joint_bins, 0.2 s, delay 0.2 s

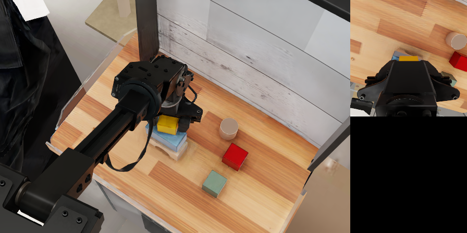R joints 7 10 24 1 56 -14, 297 31 81, 1 -1 -100, 33 -94 1, 39. Camera 79 -120 773, 31 19 -93, 54 -84 0

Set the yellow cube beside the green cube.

125 114 121 130 142 131 84
